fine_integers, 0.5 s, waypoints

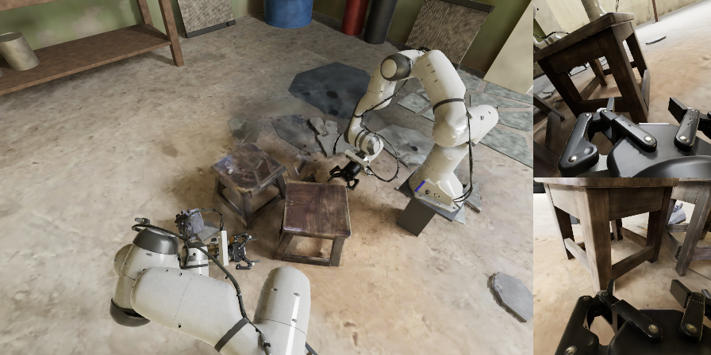R 329 -289 123, 5 94 -34, 100 -6 -1, 89. L 341 223 125, -52 -83 -18, -76 55 -35, 89. Camera -89 596 1214, 48 -47 -74, -69 -72 0
32927,-28889,12329,-15102,-14191,-10509,8880,34102,22273,12544,5947,-17623,9856,8880

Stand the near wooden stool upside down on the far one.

30683,-28776,11663,-14084,-13269,-11025,8880,35299,20922,12841,6406,-16270,10013,8866
